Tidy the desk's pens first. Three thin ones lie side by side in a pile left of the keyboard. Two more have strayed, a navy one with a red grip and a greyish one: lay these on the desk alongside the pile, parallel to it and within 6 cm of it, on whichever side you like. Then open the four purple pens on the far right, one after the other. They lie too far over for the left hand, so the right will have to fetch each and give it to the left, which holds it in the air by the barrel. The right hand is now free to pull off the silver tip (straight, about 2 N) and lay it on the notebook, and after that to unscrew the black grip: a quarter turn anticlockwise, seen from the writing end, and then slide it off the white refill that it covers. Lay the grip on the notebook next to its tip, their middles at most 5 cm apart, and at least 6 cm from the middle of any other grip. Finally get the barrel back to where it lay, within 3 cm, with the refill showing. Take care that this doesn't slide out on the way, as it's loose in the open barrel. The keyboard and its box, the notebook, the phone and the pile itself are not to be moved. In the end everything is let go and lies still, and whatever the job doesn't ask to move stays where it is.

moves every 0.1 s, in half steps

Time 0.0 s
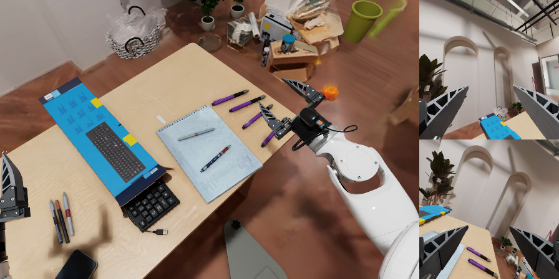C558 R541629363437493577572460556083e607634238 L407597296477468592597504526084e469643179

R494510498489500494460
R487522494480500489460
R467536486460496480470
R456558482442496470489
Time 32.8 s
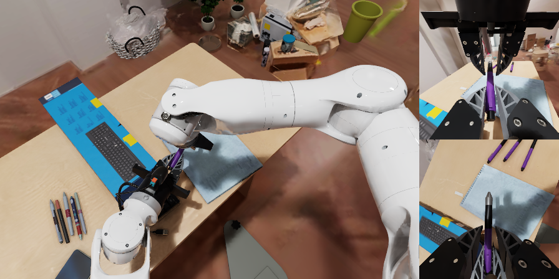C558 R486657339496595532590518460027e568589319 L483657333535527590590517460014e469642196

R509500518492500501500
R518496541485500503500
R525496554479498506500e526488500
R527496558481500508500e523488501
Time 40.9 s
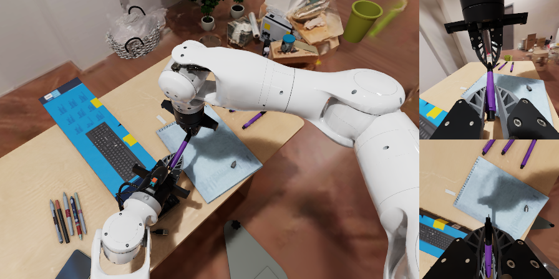C558 R489656346497599510591507458013e568590319 L483657333535527590590517460014e469643196

R500500500500500500487
R500500500501500498487
R500500500501500498487
R500500500502500501490
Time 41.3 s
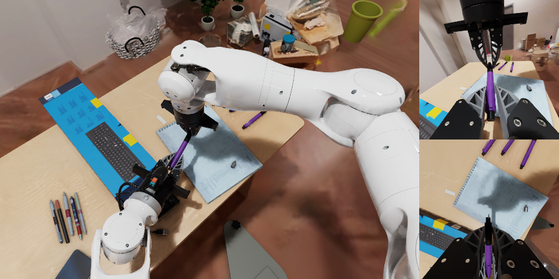C558 R490656346497599510591507458013e568590319 L483657333535527590590517460014e469643196

R500500500502500504490
R497500500511498522490
R497500500518496538490
R500498500525494552490
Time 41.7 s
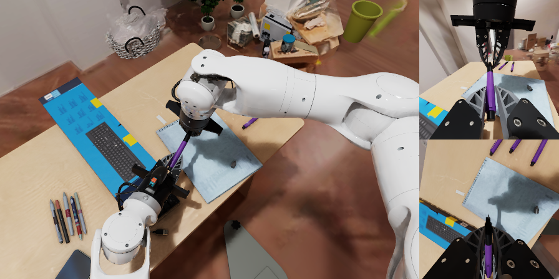C558 R489656347477595519588529461013e580592317 L482658333534527590590517460014e469642196

R500498500529494560490
R504496498530494564490 L504498498
R506496499530494564490 L507498498
R507498498530494561490 L507498498
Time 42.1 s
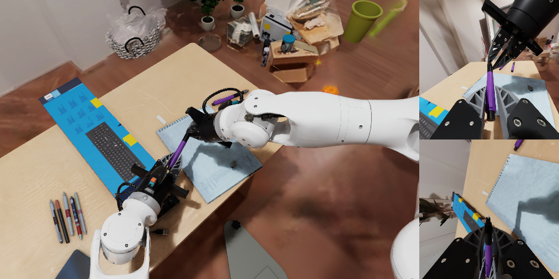C558 R487656347436568536564573477013e603592308 L482657333534527590590518461014e469642196

R507498498530494561490e560506459 L507500498
R507500498530494561490e534522468 L507502498
R507502498527496561490 L507502498
R506504499527496561490 L504504498
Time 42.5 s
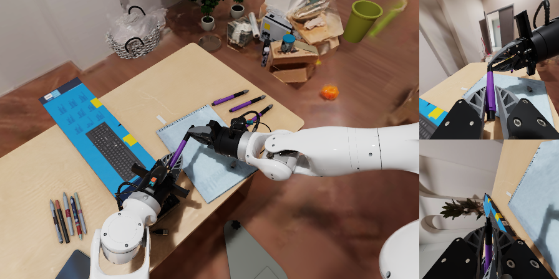C558 R488654347413523543524597498013e609597302 L482657333534526590590518460014e469642196

R506506499527494558490 L503504500
R503506500521496543490 L501504498
R502506501514498530490
R502502501507500516490
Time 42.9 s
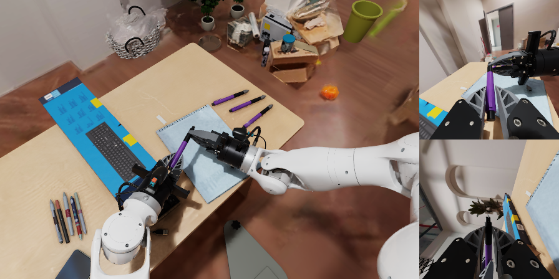C558 R488655347409491541495599512013e604608301 L483658333535527590590517460014e469643196

hold
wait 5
R502498504
R504498508
R510496519
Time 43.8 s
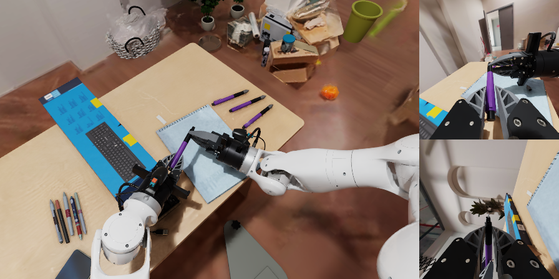C558 R488655347409489541494599512013e603609300 L483658333535527590590517460014e469643196

R516494531
R523494545
R525492552
R525492554
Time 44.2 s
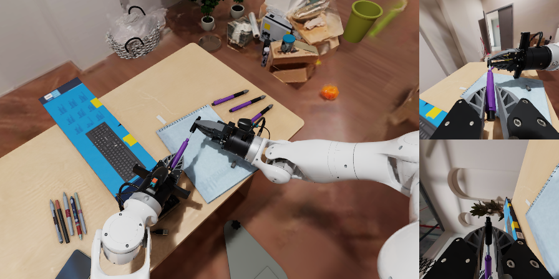C558 R493653356410489541494599512013e604608301 L483657333535527590590517460014e469643196

R523492550
R519496534
R512496520
R505498507
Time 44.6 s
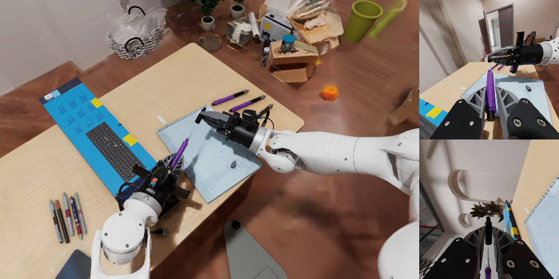C558 R496653362410489542494599512013e603607302 L483657333535527590590517460014e469643196

hold
hold
hold
hold
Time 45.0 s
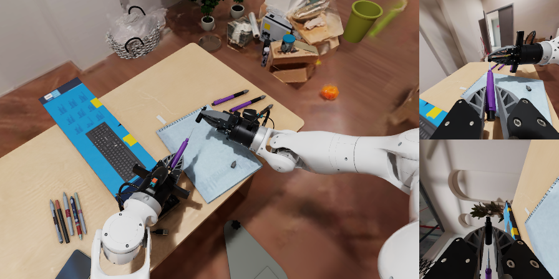C558 R496653362410489542494599513013e603607302 L483657333535527590590517460014e469643196

R512512492493500489490
R523524485488500477490
R544544469475498451490
R557560456462500433490
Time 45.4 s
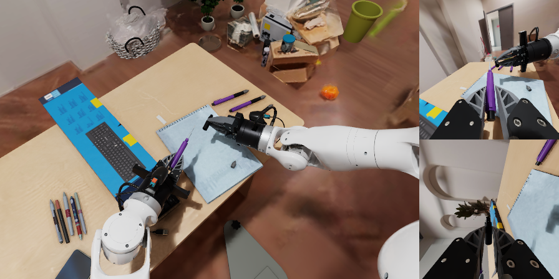C558 R503661359411520542521598498013e610597301 L483657333535527590590517460014e469643196

R561552454460500423490
R552546449459500420490
R548536454459500420490
R545536451458502419490
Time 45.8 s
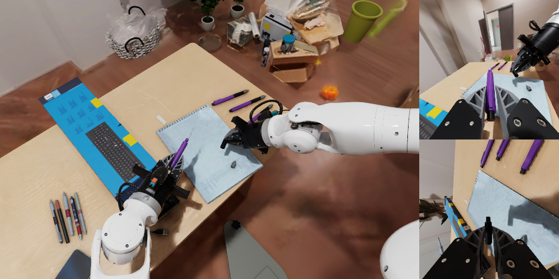C558 R516673350441575528570566471013e615586301 L483657333535527590590517460014e469643196

R550544445459502415490
R552552434456502412490e426582537
R549554440461504424490e419586532
R543554445468506435490e419576527
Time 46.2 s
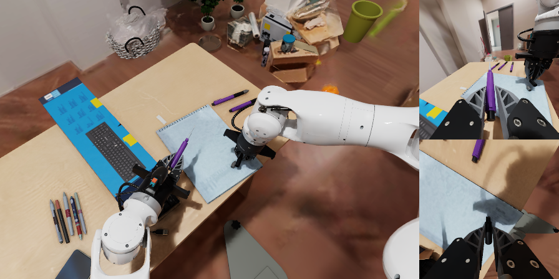C558 R527683339491599505590511459013e605596306 L483657333535527590590517460014e469643196

R517540467483504468490
R503528490495500491490
R504516498
R501510496
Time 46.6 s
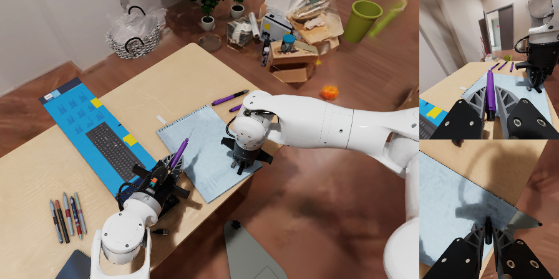C558 R528687337500600500591500457013e599601308 L483657333535527590590517460014e469643196

R500506497500500500514
R500504497500500500509
R501504498500500500506
R501504498
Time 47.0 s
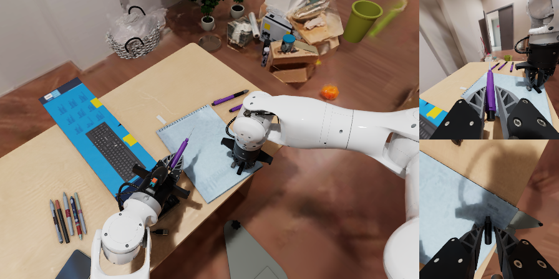C558 R528688336499600500590501457022e599601308 L483657333535527590590517460014e469643196

hold
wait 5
R497488500500500500506
R496478502500500500506
R478450521507500501500
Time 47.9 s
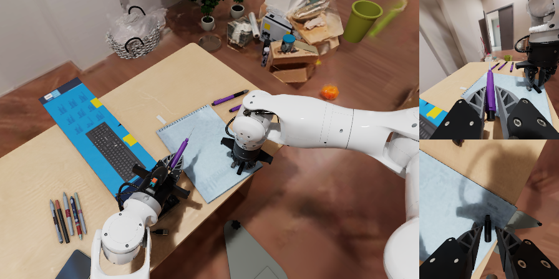C558 R528685337500600501590500457027e598601308 L483657333535527590590517460014e469643196

R461428541512500502500
R432414558519498505500
R417414569525500505500
R410412569525500505500
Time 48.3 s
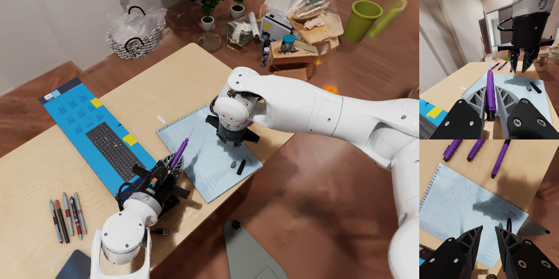C558 R515670349499599515591507458027e590600312 L483657333535527590590517460014e469643196

R408412565525500505500
R408420549523502503500e429472527
R409428532520500504500e430464525
R426458489514498501500
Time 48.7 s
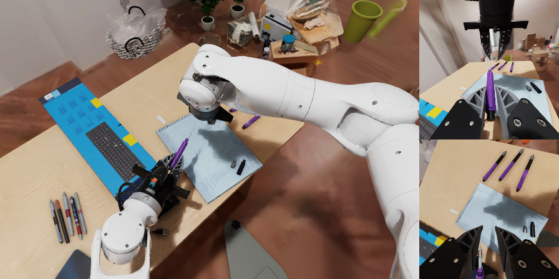C558 R499656357496596529590516460027e577596317 L483657333535527590590517460014e469643196

R442484450507500501500
R452506422
R458510419
R471512435
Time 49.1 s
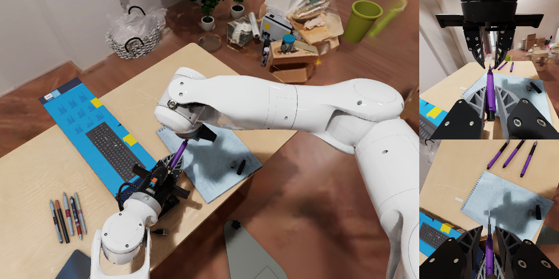C558 R488656343496595532590518459027e569594318 L483657333535527590590517460014e469643196

R480508452
R490502474e489476507
R493500486e494470508
R500496500
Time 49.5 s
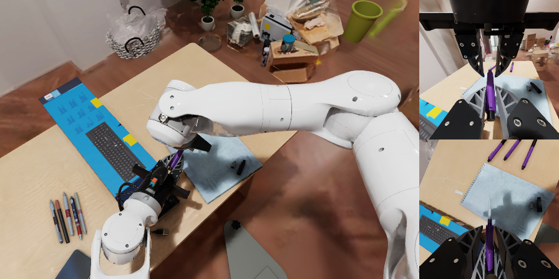C558 R485657338496595532590517460027e567591319 L483657333535527590590517460014e469643196

hold
hold
hold
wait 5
R501500498500500500473
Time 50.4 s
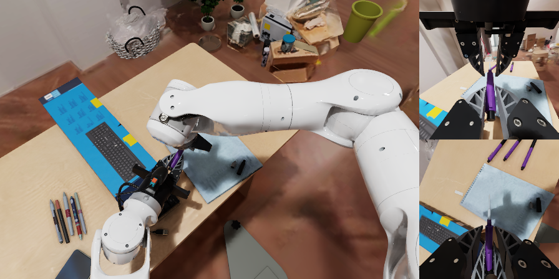C558 R486657339496595532590517460027e567591319 L483657333535527590590517460014e469643196

R501500498500500500473e501470506
R501500498500500500486e501470506
R502500501501500498487
R500502500500500500487 L500502500500500500523
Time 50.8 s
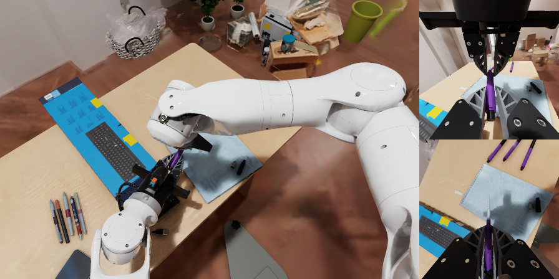C558 R486657338496595532590517460014e567588320 L483657333535527590590517460016e469643196

R500502500500500500487 L500502500500500500523
L500500500500500500518
hold
hold
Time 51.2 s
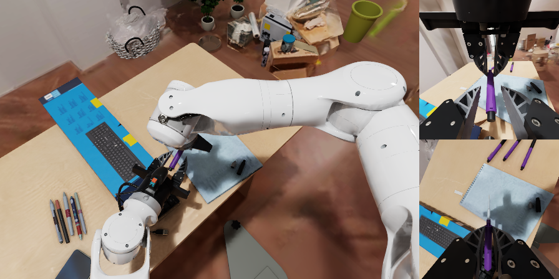C558 R486657338496595532590517460014e567587320 L483657333535527590590517460036e469643196

hold
hold
R505496512
R512494523
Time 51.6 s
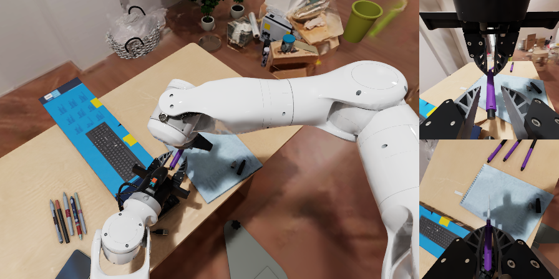C558 R486657339496595532590517460014e567587320 L483657333535527590590517460036e469643196

R529490547
R542486563499502502490e536476501
R575492566496508499490e558478498
R602502558494512495490
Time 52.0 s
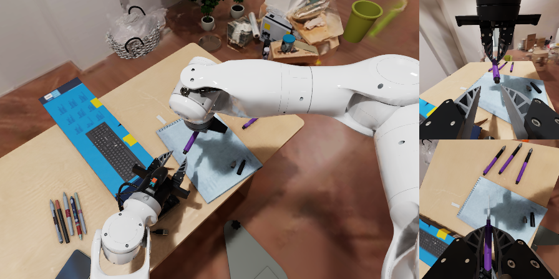C558 R498655351498595530589516458014e577584319 L483657333535527590590517460036e469643196

R618518548491514495490
R624524542490514497490
R625538537490516497490
R622546538491516495490
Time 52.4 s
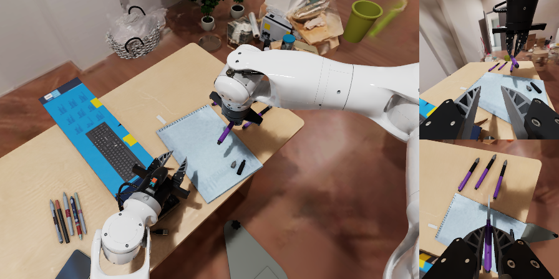C558 R523661360503597523585510448014e592583315 L483657333535527590590517460036e469643196

R621556535489514494490
R620564534491514495490e545518477
R616574533492514494490e532524480
R611576534492514494490
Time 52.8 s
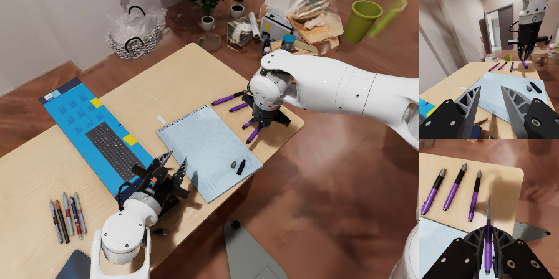C558 R546675367508598517580504440014e600586311 L483657333535527590590517460036e469643196

R590572529494512495490
R572570523495510496490
R538556510497504497490
R517542504
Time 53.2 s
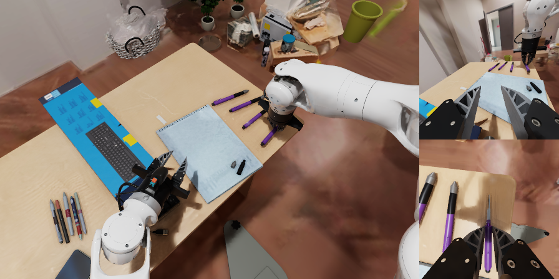C558 R558686371511598514576501435014e601589311 L483657333535527590590517460036e469643196

R503524500e495524496
R504512498e499522494
R497504500499500502514
R497502500500500500510
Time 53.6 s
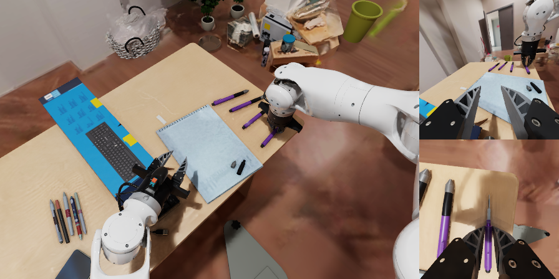C558 R558689371511598514577501436015e600592310 L483657333535527590590517460036e469643196

R498500499498500499507
hold
hold
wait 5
R498490499500500500507
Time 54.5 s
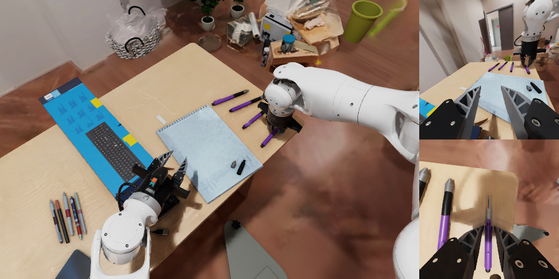C558 R558689371511599513577500436024e600592310 L483657333535527590590517460036e469643196

R497480497500500500507
R483460514502504501500
R470446530502506501500
R446454559502512501500
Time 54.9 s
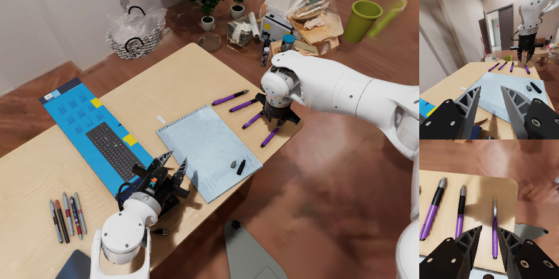C558 R554681375512598513574500433030e596592312 L483657333535527590590517460036e469643196

R435470579500516500500
R448486563502512501500e410528522
R470494543502508501500e437522511
R489504517
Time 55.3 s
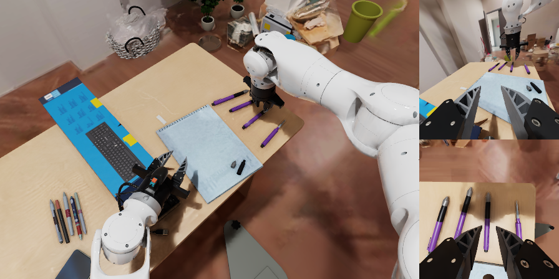C558 R545678386512598512570500428030e582596316 L483657333535527590590517460036e469643196

R495502503
hold
hold
R503510503
R503520503500504500500
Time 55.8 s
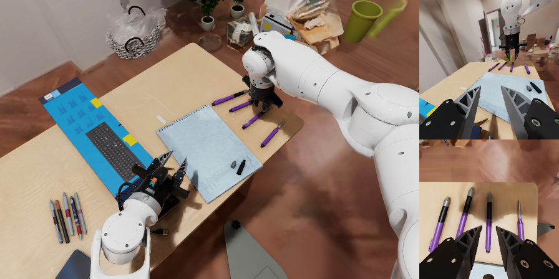C558 R545679387512598512569500427030e580596316 L483657333535527590590517460036e469643196

R506540502
R507554504500504500500
R509548502
R507536501
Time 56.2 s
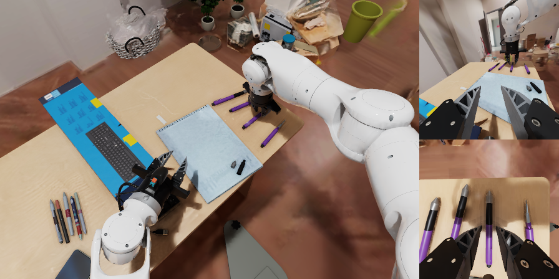C558 R546688388512599512567501426030e576599316 L483657333535527590590517460036e469643196

R504520501
R504512498
R503506500
R503504500
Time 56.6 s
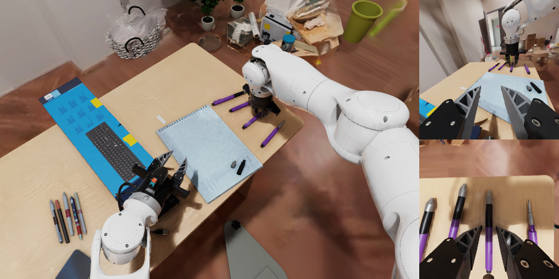C558 R546689388512599512567501426030e575600316 L483657333535527590590517460036e469643196

hold
hold
hold
R501502498498500499470
R501500498498500499470 L503502500
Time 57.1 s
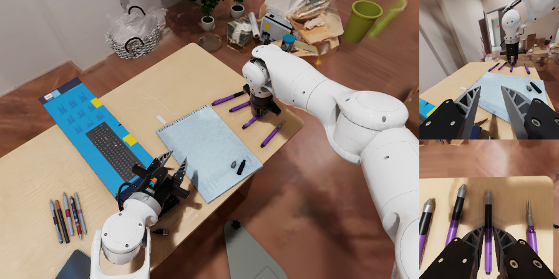C558 R547690388513598512567500426015e575600316 L483657333535527590590517460036e469643196

R498500499500500500483 L503502500
R498500499500500500487 L503500500
R498488499500500500487
R497478497500500500487
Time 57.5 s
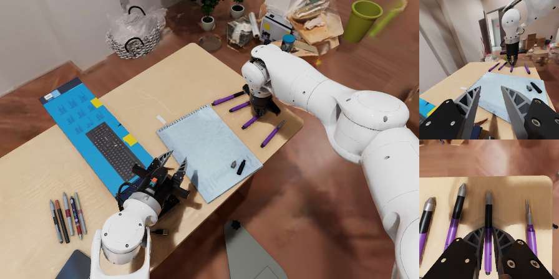C558 R546689388513598512567500426013e576600316 L483657333535527590590517460036e469643196

R477450484502496501490
R456428472503492503490
R427416456506486508490
R412416446509482508490
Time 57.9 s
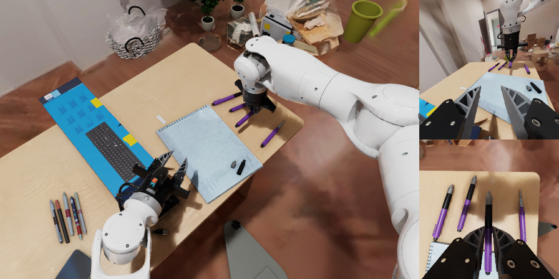C558 R536675380511598515572503430013e583595316 L483657333535527590590517460036e469643196

R403420439508478506490
R400424436509476505490
R397434434511478506490
R394442431511478506490
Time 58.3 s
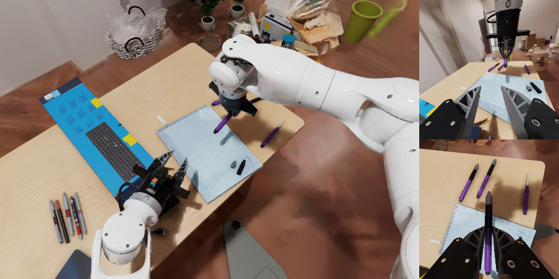C558 R516662367504597523581510442014e583593316 L483657333535527590590517460036e469643196

R389458427512476505490
R387466423512474505490
R401480422510478503490
R413488426509482502490
